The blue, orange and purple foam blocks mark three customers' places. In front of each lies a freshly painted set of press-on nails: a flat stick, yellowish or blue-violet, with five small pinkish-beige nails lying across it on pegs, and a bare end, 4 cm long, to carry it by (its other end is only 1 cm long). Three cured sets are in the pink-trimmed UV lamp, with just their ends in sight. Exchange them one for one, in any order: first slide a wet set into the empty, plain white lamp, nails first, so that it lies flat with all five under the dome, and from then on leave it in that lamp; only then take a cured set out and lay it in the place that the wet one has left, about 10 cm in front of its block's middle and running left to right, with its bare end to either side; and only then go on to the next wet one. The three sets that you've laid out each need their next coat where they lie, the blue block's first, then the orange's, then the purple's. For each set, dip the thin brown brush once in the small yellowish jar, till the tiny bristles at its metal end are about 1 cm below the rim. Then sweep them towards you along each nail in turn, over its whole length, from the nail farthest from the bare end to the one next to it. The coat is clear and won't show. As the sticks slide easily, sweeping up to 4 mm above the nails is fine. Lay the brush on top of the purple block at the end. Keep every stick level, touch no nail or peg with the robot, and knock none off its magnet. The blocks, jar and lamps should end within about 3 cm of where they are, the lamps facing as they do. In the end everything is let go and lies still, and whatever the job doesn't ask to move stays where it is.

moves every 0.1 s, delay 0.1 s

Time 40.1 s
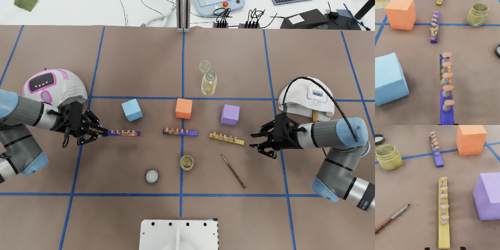C570 R566686300441580514523500597038 L430685308560580499499500400017

L517522503
L510517501
L505510500
L503505499
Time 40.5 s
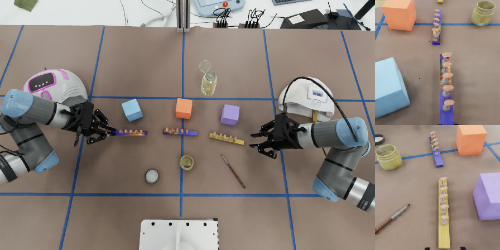C570 R566685300441580514523500597038 L434690309560580499498500400017

L501502499
hold
hold
hold
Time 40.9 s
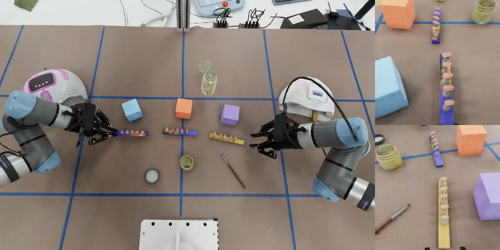C570 R566685300441580514523500597038 L435691309560580499498500400017

hold
hold
hold
hold
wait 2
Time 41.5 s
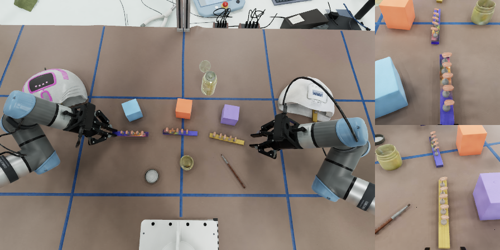C570 R566685300441580514523500597038 L434691309560580499498500400017

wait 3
L501508500
L501515500
L502518499
L502519498
L502514498
L502510499
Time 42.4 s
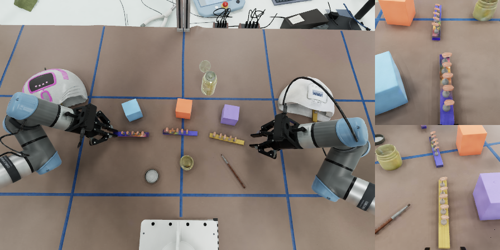C570 R566686300441580514523500597038 L435695309560580499498500400017

L501506499500501500518
L501504499500501500518
L501502499500501500518
L501502498500501500518
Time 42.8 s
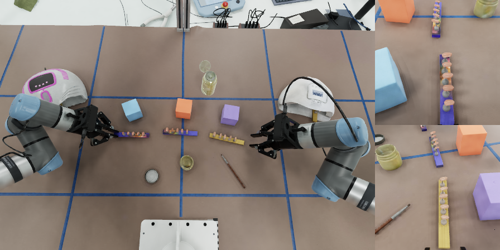C570 R566685300441580514523500597038 L435696309560580499498500400018

L501501498500500500516
hold
hold
hold
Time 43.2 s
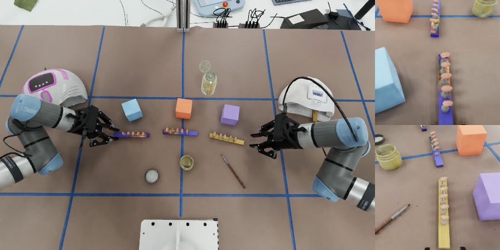C570 R566685300441580514523500597038 L435696308560580499498500400035

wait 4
R490515502 L492492501
R479529505 L485485501
R476535506 L473477504500492500500
R477536505 L463472506500484500500
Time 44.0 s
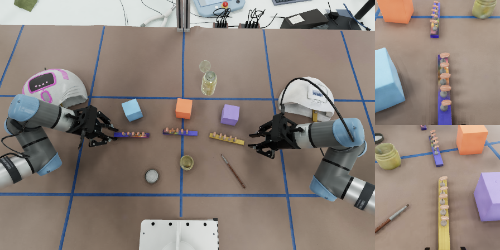C570 R563689301441580514523500597038 L433694308560580499498500400035

R484527503 L456473509500469500500
R490518502 L451475511500457500500
R494510501 L450479512500447500500
R497505500 L451483511500440500500
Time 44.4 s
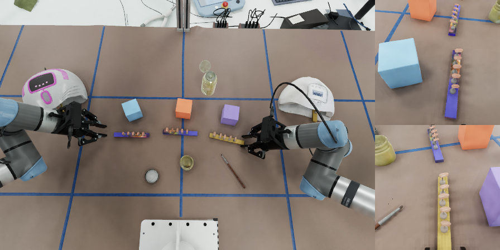C570 R560695302441580514523500597038 L423688311557580515525500403035

R498503500500500500462 L452486511500437500500
R499502500500500500462 L453487511500435499500
R499501500500500500462 L454489511501434499500
L454490510501434500500
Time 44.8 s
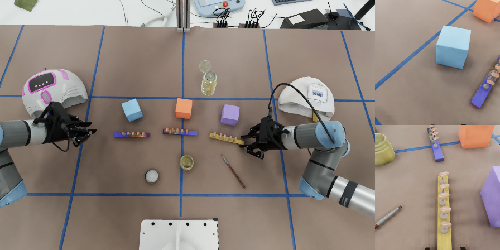C570 R559696302441580514523500597023 L411685313542581542571500430035

R500500500500500500478 L454491510501434500500
R500500500500500500483 L454492509501434500500
R503490499500500500483 L452492510502434500500
R505481499500500500483 L450493510502434501500
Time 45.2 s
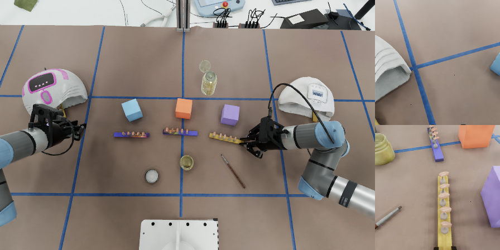C570 R559696302441580514523500597017 L401683316513581557598500478035

R517474495 L447495511502438501500
R530469493 L445497513502441501500
R549471487 L450502514501454500500
R565473483 L455507516501466500500
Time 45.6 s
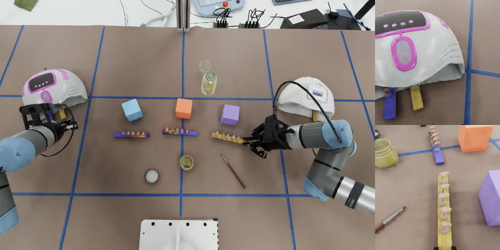C570 R563690301441580514523500597017 L388683319482580557596501529035

R571479482500512500490 L469507512501479500500
R573483482500524500490 L480507509500488500500
R567487484500539500490 L488504505500494500500
R561490485500550500490 L494502503
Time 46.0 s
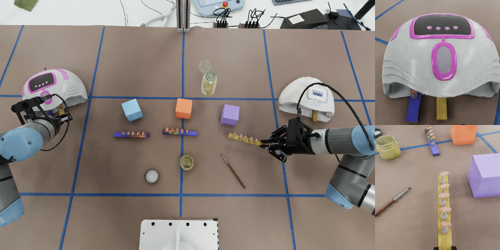C570 R580686296444580521535500594017 L381684322473580554589500545035

R556492488500557500490 L497501502
R553493490500562500490 L498501502
R550494492501564500490
R549495492501564500490
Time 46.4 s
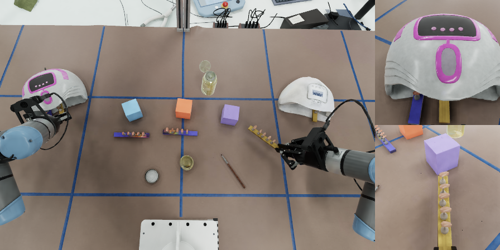C570 R593685293461581544575500566017 L380684322473580553589500546035

R549496493501564500490
R550497493502564500490
R551500496502561500490
R552502499502559500490
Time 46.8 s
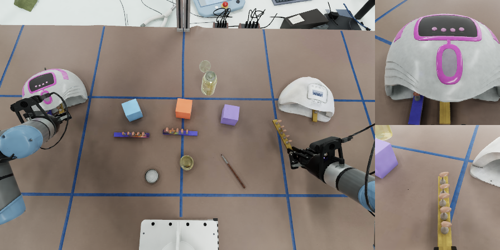C570 R605685292489581558598500518017 L380684322472580553589500546035

R545506504502548500490
R538510509501539500490
R525508509501525500490
R515505508501515500490
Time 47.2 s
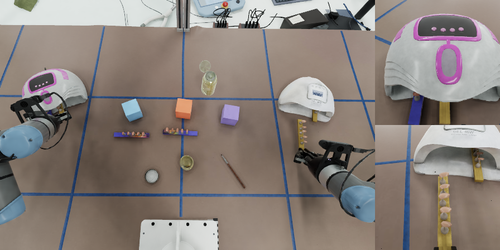C570 R615687292513580559598500479017 L380684322472580553589500546035

R508503505500508500490
R505502503500504500490
R503501501
R502500501
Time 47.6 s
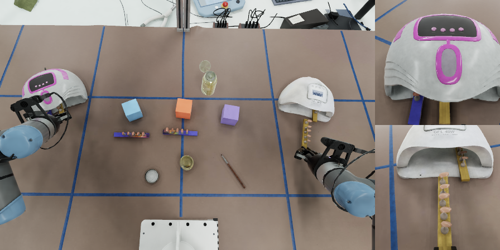C570 R617688293516580558596500473017 L380684322472580553589500546035

hold
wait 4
R502507508
R504513516
R508516530
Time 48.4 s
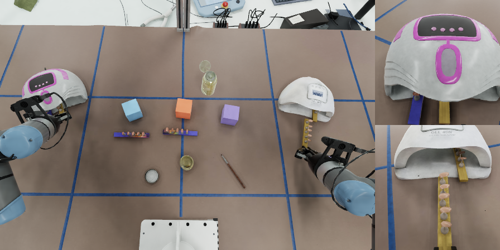C570 R618688294517580558596500472017 L380684322473580553589500546035

R511517542
R514512552
R515508558
R516504562
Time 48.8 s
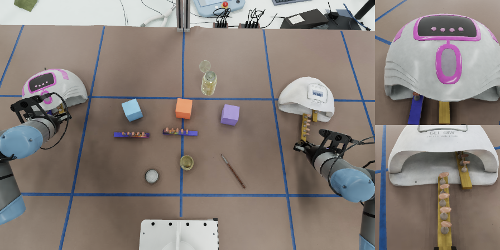C570 R621692305517580558596500472017 L380684322473580553589500546035

R517502563
R517501562
R517500560
R514500551
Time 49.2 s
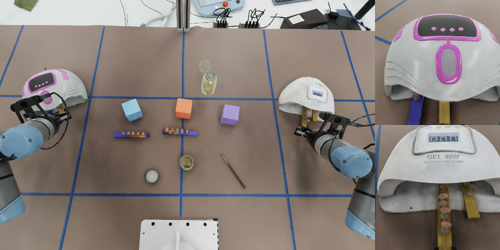C570 R625693318517580558596500472017 L380684322473580553589500546035

R512500543
R509502533
R506504524
R504504516
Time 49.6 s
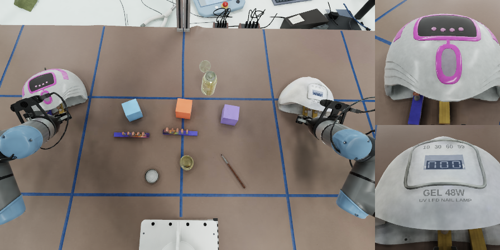C570 R628693329517580558596500472017 L380684322473580553589500546035

R502503509
R501502505500501500514
R500502502500501500510
R500501501500501500510
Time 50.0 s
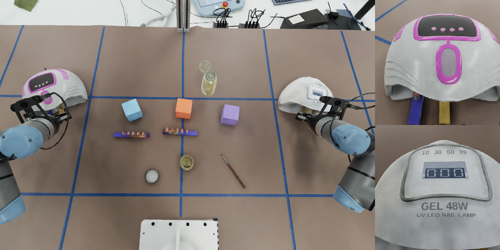C570 R628694331517580558596500472017 L380684322473580553589500546035

R501501500500501500510
hold
hold
hold
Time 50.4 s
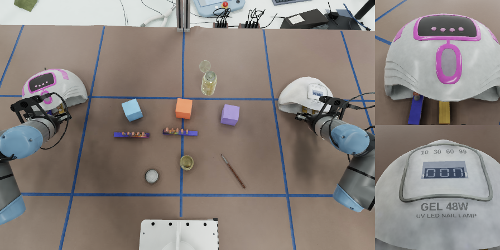C570 R629694331517580557596500471027 L380684322473580553589500546035

hold
R498491493 L493515511
R495483486 L487530523500502500500
R492465475 L486535525
R490450466 L488536523
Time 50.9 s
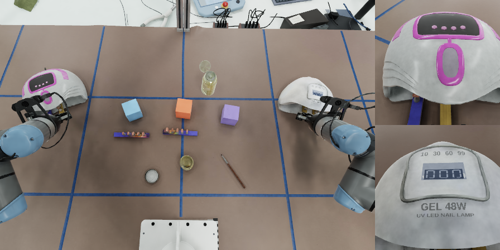C570 R628691330517580557596500471027 L378689325473580553589500545035

R489445464 L491526516
R490446465 L495517510
R492460474 L498509506
R495473482 L499504503
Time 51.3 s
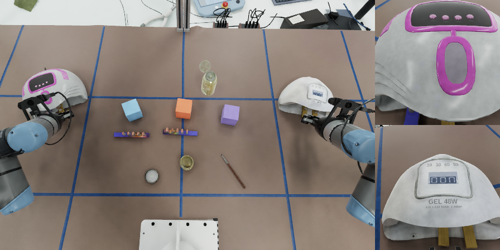C570 R626679322517580557596500471027 L376695329473580553590500544035

R497485490 L500502502500500500466
R498492494 L500501501500500500466
R499496497 L500500501500500500466
R499498498
